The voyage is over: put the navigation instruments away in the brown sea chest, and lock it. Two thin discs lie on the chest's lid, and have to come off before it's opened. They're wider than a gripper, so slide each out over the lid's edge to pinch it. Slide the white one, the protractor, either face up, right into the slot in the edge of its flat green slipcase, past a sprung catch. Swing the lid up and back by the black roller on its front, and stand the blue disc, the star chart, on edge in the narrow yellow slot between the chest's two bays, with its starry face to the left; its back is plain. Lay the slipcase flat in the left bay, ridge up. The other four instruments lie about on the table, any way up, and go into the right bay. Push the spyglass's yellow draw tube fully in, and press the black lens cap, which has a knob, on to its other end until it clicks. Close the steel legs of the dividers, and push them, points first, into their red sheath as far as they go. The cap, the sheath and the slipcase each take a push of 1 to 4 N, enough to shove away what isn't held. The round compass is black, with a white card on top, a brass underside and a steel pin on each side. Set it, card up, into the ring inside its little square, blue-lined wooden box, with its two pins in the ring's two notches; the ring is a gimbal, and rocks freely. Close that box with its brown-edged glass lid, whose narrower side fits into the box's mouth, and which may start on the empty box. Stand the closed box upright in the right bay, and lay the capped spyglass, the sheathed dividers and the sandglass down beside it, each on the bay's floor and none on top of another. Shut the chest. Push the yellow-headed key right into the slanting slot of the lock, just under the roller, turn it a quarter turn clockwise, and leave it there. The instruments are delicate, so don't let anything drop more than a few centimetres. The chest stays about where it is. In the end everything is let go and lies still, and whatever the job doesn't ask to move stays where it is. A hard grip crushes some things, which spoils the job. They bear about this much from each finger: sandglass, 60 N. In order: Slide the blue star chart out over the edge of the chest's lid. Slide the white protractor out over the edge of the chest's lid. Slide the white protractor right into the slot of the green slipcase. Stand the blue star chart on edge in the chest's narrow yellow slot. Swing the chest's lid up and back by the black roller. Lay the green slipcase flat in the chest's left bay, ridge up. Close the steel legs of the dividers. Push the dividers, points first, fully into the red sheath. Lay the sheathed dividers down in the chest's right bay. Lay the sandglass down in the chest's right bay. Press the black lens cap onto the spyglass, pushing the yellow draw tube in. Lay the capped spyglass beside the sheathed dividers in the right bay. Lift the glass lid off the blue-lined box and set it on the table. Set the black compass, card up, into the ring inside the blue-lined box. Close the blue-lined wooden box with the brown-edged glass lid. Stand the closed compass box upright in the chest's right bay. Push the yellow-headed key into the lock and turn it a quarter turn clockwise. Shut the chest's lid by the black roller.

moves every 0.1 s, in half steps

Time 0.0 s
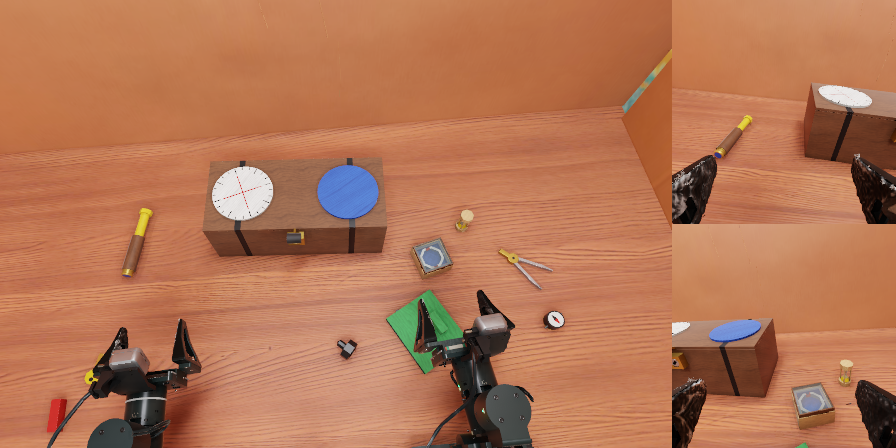C564 R545674307482504598598510517096 L424681298491509599599491510096

R503508500491496496493 L519492522494502501486
R504518498482494491493 L538482543487502500486
R501516498477490488500 L542478551483500500493
R495498496481486486492 L531460555487492500484
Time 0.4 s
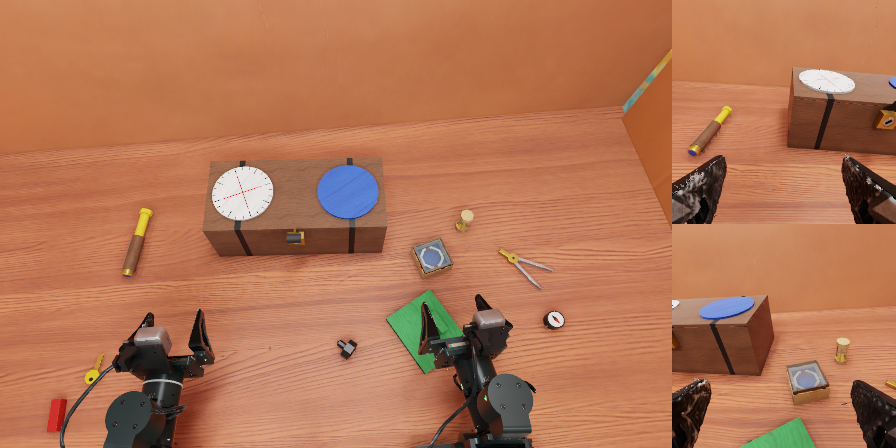C564 R546680307482518597598510516087 L433682304499520598600493503078

R494494495482484484492 L527450560493488500484
R492496497482482484500 L530454560493490500493
R492496497482482484492 L532460561491490498485
R492496497482482484492 L537458565494492498485
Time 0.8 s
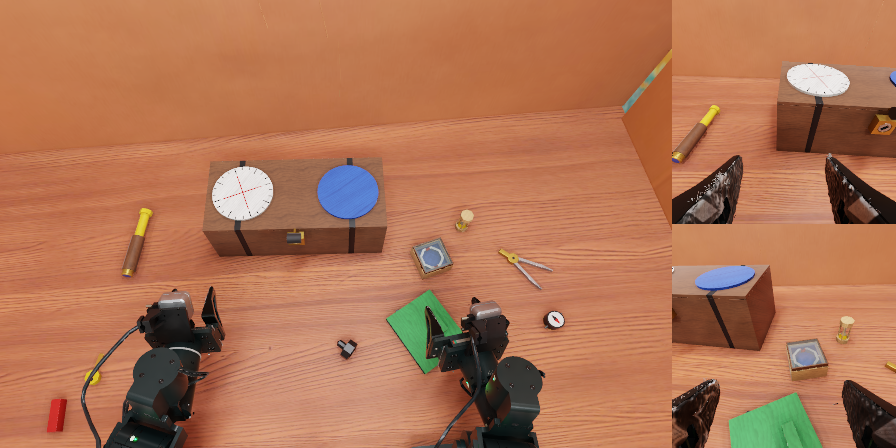C564 R547684307479532592598507520078 L439681311498529596600495504060

R494496498485482484500 L538456563495492496493
R497496500483482482492 L541460565492494497484
R497498500480482483492 L544462568492494497484
R499496502483482482500 L544466565492496497493
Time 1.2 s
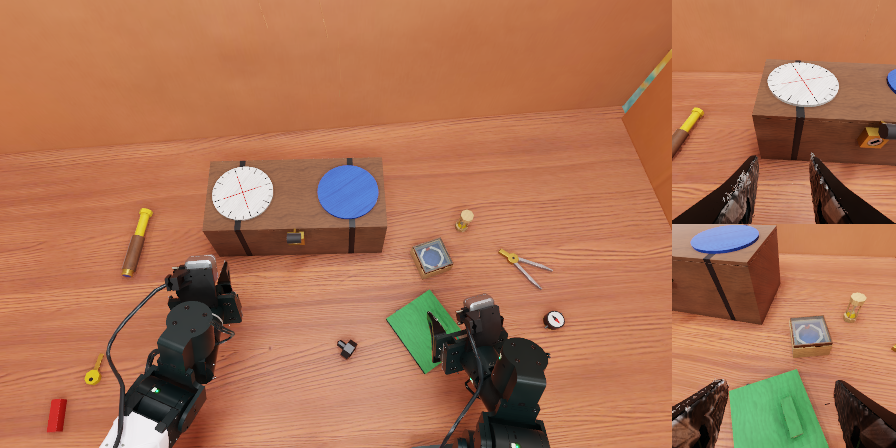C564 R547688306475550583596504526067 L448679323497540592600497504038

R500496503485484484492 L547472565492496497485
R500498503483484482492 L550474567491498496485
R502498504485484484500 L550474567491498496492
R502498507485484484491 L552476568491498496486
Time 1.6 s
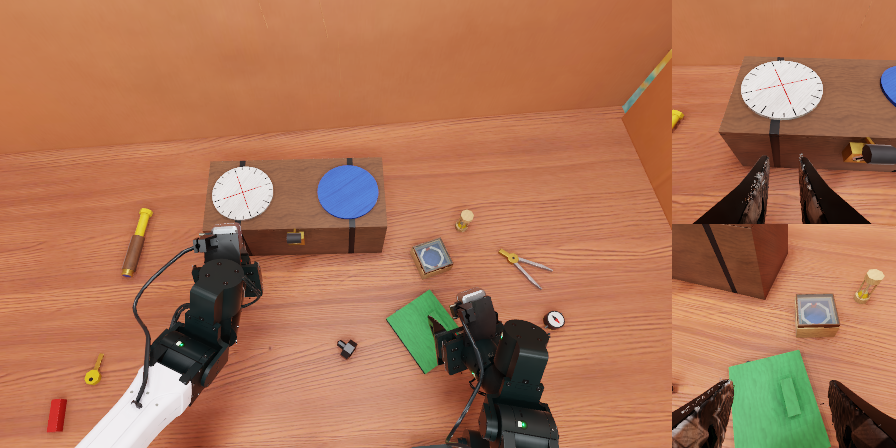C564 R547692305474563573595502532057 L456679332498550587600499503019

R504500505483484482491 L555478571491498496486
R504498505483484482500 L553480567492498497494
R505500506482486481494 L553484567491498496492
R507502508482486481494 L556486569491500496492
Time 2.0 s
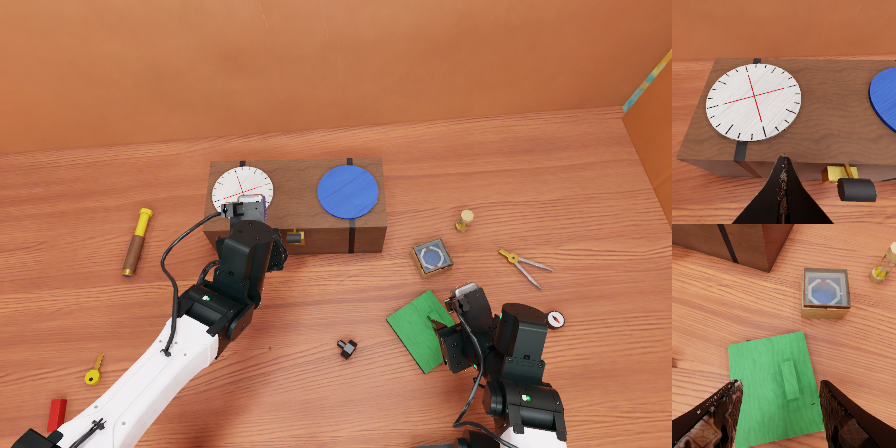C564 R547695304473573563593502537048 L464680341498557582600500503000

R507502508484486481500 L556486569491500496500
R508504509483486480500 L559492569491502496500
R508504509482486481500 L563496569489502494500
R508504509482486481500 L561498565489502494500
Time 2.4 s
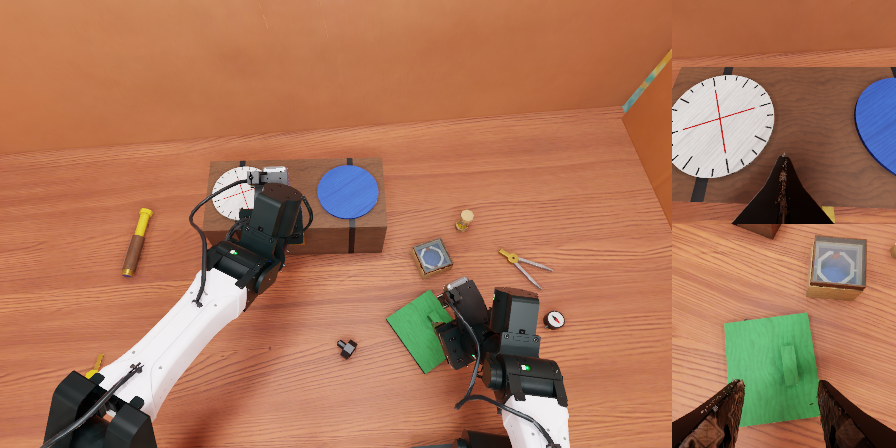C564 R547699303476585547590502543046 L472681352497566575600502502000

R508504509483486482500 L559504561490502493500
R508504509485486484500 L555504556493502492500
R507500510488488483500 L550506550495502494500
R506498509491488486500 L545506541495502494500
